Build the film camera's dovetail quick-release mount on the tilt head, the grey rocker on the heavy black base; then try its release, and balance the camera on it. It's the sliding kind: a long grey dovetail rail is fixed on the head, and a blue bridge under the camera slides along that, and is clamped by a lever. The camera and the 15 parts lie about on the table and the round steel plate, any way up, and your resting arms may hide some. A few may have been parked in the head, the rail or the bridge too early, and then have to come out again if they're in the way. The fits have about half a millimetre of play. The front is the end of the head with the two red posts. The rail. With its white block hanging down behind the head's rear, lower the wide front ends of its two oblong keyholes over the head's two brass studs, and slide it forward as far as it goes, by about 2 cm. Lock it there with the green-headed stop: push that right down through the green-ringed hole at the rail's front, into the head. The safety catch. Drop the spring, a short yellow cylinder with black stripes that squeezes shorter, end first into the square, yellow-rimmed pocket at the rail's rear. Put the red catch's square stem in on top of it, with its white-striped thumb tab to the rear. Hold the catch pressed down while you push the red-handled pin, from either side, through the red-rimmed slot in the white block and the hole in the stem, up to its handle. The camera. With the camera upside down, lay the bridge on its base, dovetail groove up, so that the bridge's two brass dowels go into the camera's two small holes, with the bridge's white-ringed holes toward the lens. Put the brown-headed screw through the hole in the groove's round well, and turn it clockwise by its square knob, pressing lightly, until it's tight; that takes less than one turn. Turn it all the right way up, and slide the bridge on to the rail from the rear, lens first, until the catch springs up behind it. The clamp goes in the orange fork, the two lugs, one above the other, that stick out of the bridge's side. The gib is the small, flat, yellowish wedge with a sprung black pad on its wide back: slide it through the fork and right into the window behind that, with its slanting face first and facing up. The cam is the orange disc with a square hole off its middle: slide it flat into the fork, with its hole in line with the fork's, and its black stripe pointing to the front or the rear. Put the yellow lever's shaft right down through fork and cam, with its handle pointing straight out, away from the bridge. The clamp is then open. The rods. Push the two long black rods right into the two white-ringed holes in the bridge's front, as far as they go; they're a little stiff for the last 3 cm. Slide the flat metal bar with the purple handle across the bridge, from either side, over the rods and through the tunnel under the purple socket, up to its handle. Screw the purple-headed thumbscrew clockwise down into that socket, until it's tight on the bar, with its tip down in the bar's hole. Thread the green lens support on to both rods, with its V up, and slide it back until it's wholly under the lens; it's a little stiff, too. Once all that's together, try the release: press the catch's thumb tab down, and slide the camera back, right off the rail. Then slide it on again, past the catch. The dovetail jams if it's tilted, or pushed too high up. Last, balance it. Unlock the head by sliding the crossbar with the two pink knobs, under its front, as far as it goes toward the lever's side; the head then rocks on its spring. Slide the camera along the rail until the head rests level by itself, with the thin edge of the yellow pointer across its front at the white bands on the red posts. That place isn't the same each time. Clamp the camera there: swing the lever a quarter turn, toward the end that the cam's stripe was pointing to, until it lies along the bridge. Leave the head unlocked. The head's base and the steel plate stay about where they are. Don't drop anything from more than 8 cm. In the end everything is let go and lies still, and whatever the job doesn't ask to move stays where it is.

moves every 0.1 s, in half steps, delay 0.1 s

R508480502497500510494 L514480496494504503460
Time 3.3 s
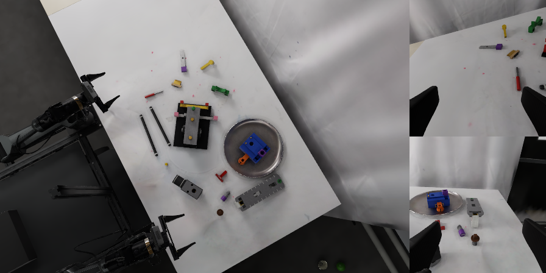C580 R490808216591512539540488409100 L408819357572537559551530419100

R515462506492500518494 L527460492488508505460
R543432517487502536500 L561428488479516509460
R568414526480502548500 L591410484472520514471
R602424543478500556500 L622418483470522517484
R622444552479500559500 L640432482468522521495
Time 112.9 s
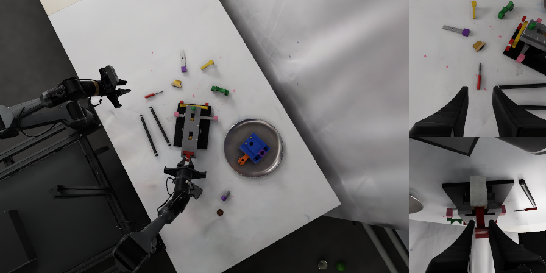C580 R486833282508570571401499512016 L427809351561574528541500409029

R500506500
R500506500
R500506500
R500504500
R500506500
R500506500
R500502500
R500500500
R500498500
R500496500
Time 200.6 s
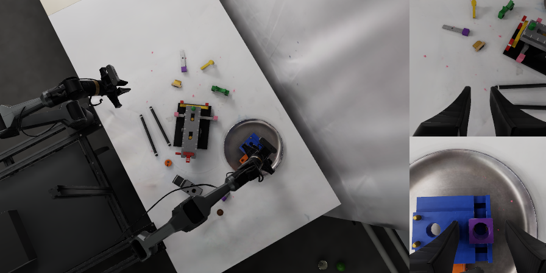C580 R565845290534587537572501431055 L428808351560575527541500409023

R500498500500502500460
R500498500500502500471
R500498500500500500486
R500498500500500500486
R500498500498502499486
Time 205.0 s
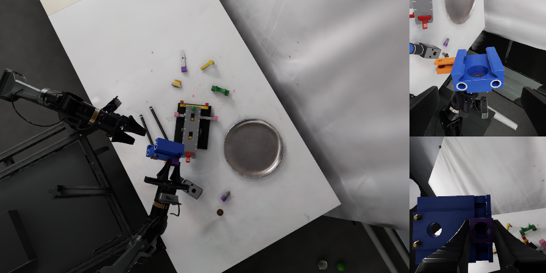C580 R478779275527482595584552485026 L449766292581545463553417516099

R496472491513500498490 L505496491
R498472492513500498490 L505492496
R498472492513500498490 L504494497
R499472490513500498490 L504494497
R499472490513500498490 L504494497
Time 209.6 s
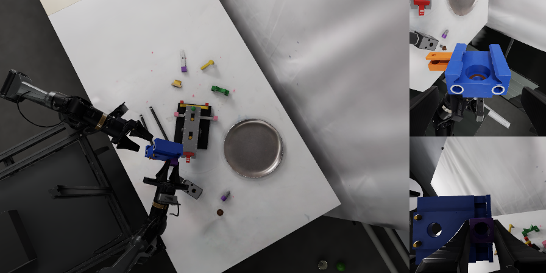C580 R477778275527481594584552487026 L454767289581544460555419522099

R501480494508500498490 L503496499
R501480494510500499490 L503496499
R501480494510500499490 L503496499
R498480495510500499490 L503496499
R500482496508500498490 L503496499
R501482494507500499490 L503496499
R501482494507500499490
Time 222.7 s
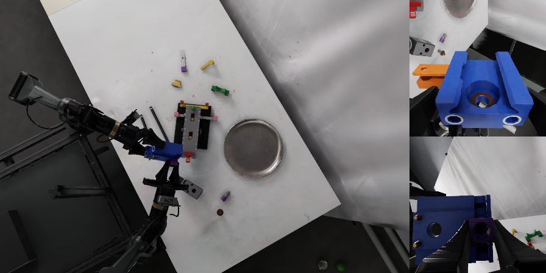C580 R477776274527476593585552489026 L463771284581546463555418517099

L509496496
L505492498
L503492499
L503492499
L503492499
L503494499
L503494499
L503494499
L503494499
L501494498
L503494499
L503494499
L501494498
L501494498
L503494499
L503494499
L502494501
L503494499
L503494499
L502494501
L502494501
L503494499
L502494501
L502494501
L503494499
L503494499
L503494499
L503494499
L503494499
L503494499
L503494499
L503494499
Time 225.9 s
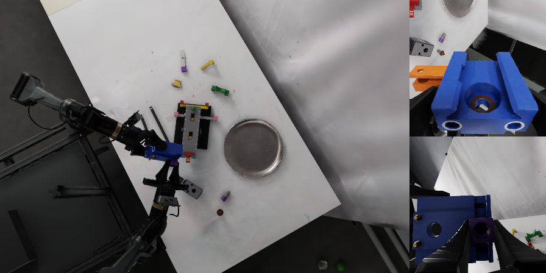C580 R477776274527476593585552489026 L465771283581546463554418517099

L500496500
L500496500
hold
hold
hold
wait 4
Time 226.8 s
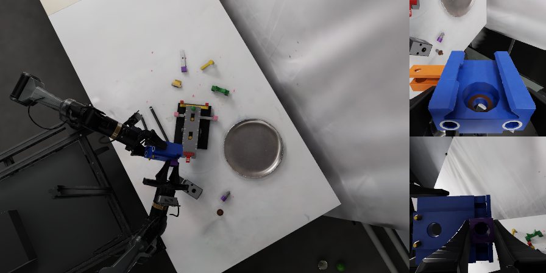C580 R477776274527476593585552489026 L465771283581545463554417518099

L500500500500500500475
L500500500500500500475
L500500500500500500487
L500500500500500500487
L500500500500500500487
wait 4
R502512501495500502490 L500492500
R501526503492500502490 L500484500497500496490
R501524503492500502520 L500478500497500494490
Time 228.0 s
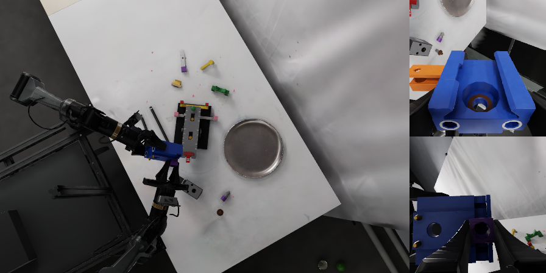C580 R477776274527476593585552489026 L465771283581545463553417518088

R502522501492502502520 L500472500498500492490
R501524503492500502514 L500472500498500492490
R503526502492502502500 L500474500497500494490
R500530491491502504500 L501472498495500493490
R498534483489502503500 L501472498496500491490
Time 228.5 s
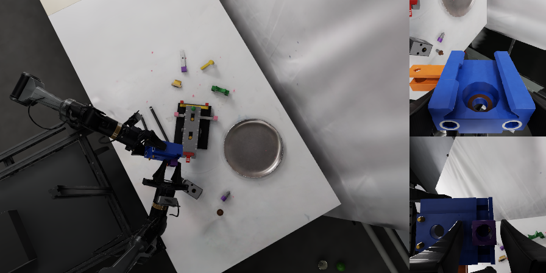C580 R477775274526475593585552490045 L465771283581545463554418518088

R497538480489502503500 L503472499496500491490
R496544482486502504500 L503472499496500491490
R497544485486502504500 L501472498496500491490
R499542486488502505500 L503472499496500491490
R500544484487502507500 L503472499496500491490
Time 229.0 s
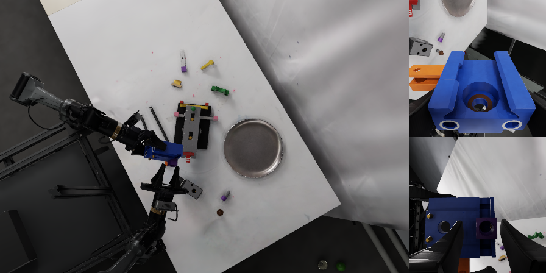C580 R475775270526474593585551491045 L465771283581545463554418518088

R500542484487502507500 L501472498496500491490
R501540487488502505500 L503472499496500491490
R501540494488502505500 L503472499496500491490
R504540497488502505500 L501472498496500491490
R504538500488502505500 L503472499496500491490
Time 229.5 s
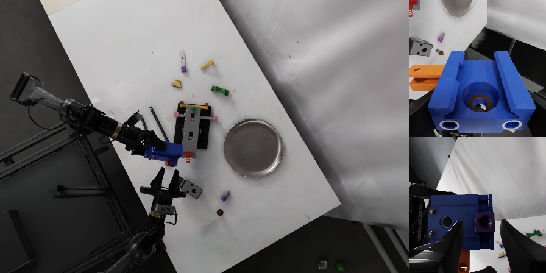C580 R475775268526474593585552490045 L465771283581545463554418518088

R504536500488502505500 L503472499496500491490
R504536500488502505500 L501472498496500491490
R504536500488502505500 L503472499496500491490
R504536500488502505500 L503472499496500491490
R504536500490502506500 L501472498496500491490
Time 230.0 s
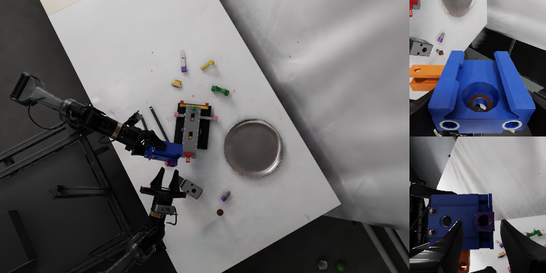C580 R475776268526475593585551490045 L465771283581545463554418518088

R504536500490502506500 L503472499496500491490
R504536500490502506500 L503472499496500491490
R506538501487504507500 L501472498496500491490
R506538501487504507500 L503472499496500491490
R506538501487504507500 L503472499496500491490
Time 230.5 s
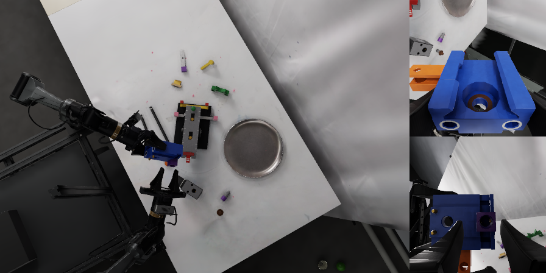C580 R474775267525474593585551491045 L465771283581545463554418518088

R509540500487504507500 L501472498496500491490
R508540502487504507500 L503472499496500491490
R508540502487504507500 L503472499496500491490
R508540502487504507500 L501472498496500491490
R509540500487504507500 L503472499496500491490
R509540500487504507500 L503472499496500491490
R508540502487504507500 L501472498496500491490
R508540502487504507500 L503472499496500491490
R508540502487504507500 L503472499496500491490
R508540502487504507500 L501472498496500491490
R509540500487504507500 L503472499496500491490
R509540500487504507500 L503472499496500491490
R513524484492510502500 L501472498496500491490
R516510468497516496500 L503472499496500491490
R522484439502530488500 L503472499496500491490
R530468418504542480500 L501472498496500491490
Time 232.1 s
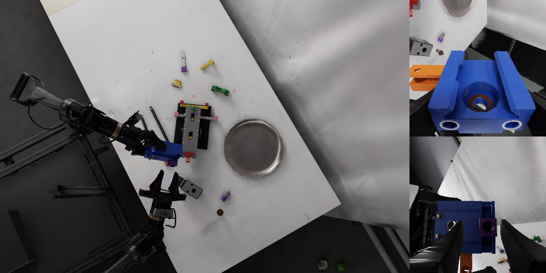C580 R474771264528469591587548490045 L465771283581545463554418518088

R546454404498560474500 L503472499496500491490
R563450400491572475500 L503472499496500491490
R587464413470578488500 L501472498496500491490
R603478427457580503500 L503472499496500491490
R609524448436570524500 L513476493505504487490
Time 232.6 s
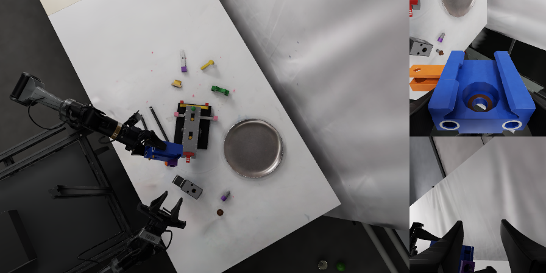C580 R482754244553457573585529456045 L465771283581545463554418518088

R606564461423562540500 L522480485513510480490
R594614463415550558500 L542488470529518468490
R585650458406542567500 L556490460539524458490
R567678441409536573500 L563496453550530452490
R548688430418528578500 L567502450555532446490
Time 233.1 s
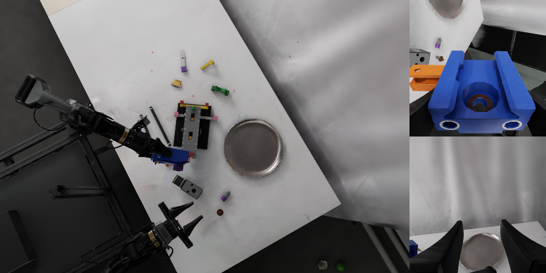C580 R499761234583505555554516417045 L471775278582543461546411497088

R524682415437528577500 L564506446558532445490
R512670404449532572500 L562506445556530444490
R499656390464538565500 L555512446556530444490
R491648381471542560500 L551512446557530443490
R477640382480544553500 L546516446558530441490
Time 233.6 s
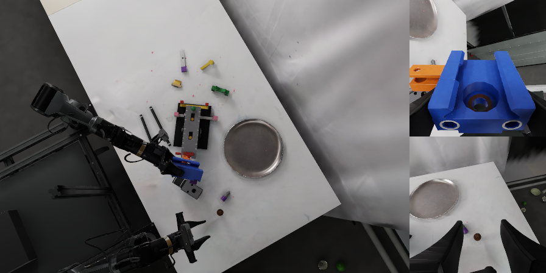C580 R505788216581554524527503404045 L484785268583536458514413452088

R466634388488544551500 L543520444560528442490
R463616406494540544500 L537526445557526443490
R460598423497534537500 L534528448556524444490
R467574456498520529500 L530530450555524442490
R472558480498508524500 L525534450555524442490
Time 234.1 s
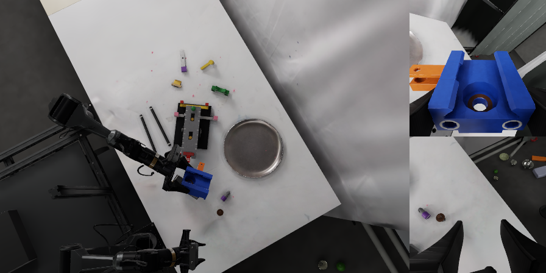C580 R503804196572570499497501400045 L492799257583530453476444421088

R478546495498500520500 L520542452555524442490
R479542497498500520500 L513548452557524443490
R480540498498500520500 L506550460549520454490
R480540498499500518500 L501550469539516462490
R480540498499500518500 L502540480521510475490
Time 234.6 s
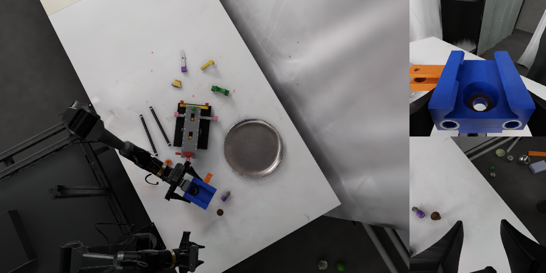C580 R502805194571571497495501400045 L495818249582526449450490414088

R480540498499500518500 L504532489505506482490
R480540498499500518500 L506504494496502486490
R480540498499500518500 L505480496493502487490
R480540498499500518500 L505462496493502487490
R480540498499500518500 L506456494492502489490
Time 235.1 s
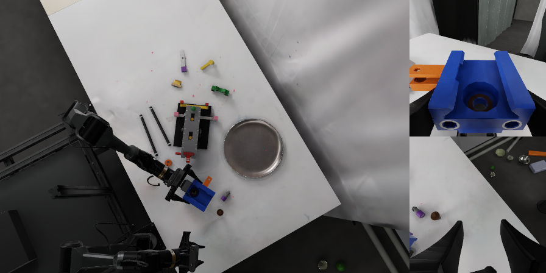C580 R502805194570571497495501400045 L494829248581527448446500416088

R482538499499500518500 L504458493492500489490
R484532500498498515500 L503458495492500489490
R489522499499498511500 L505458496492500489490
R493516501500498509500 L506458497492500489490
R493514501500500509500 L506460497492500489490
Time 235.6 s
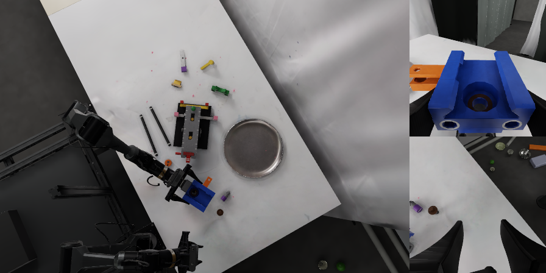C580 R500808194567574497495500400045 L494829247581527448446500416088

R493514501500500509500 L506458497492500489490
R496512500499500506500 L505458496492500489490
R496512500 L505460496492500489490
R496512500 L505460496492500489490
R496512500 L506460497492500489490
R496510500 L506460497492500489490
R496510500 L506460497492500489490
R497510501 L505462496494500490490
R497510501 L505460496493500492490
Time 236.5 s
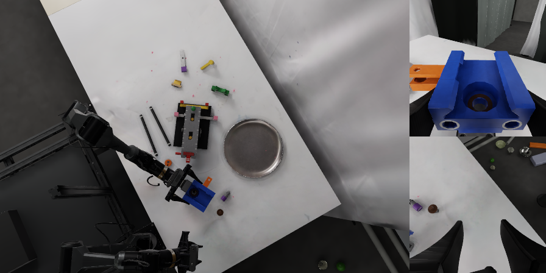C580 R500809194566575497495501400045 L494828247581527448446500416088

R496510500 L505462496493500492490
R497510498 L506462497491500491490
R497510498 L506462497491500491490
R496510500 L505460496494500490490
R496510500 L505462496494500490490
R496510500 L505462496494500490490
R497510498 L506462497491500491490
R497510498 L505462498491500491490
R496510500 L505460496491500491490
R496510500 L505462496493500492490
R496510500 L505462496493500492490
R497510498 L505462496494500490490
R497510498 L505462496494500490490
R496510500 L505462496491500491490
R497510501 L505462498491500491490
R496510500 L505462498491500491490
R496510500 L505462496493500492490
R497510498 L505462496493500492490
R497510498 L505462496491500491490
R497510498 L505466498492500489490
R496510500 L506470501492498489490
R497510501 L507474504492498489490
R496510500 L505476507493498492490
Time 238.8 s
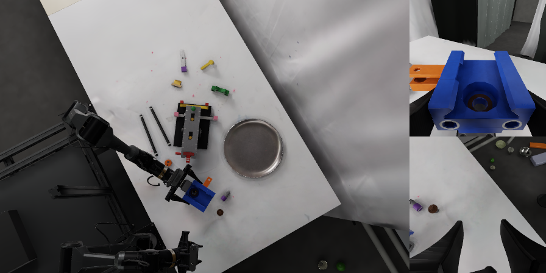C580 R500809194566575497495501400045 L494829247581526448446500416088

R497510498 L504474505493498492490
R497510498 L507468504493498492490
R496510500 L508464502492498489490
R496510500 L508464502492498489490
R496510500 L508464502492498489490
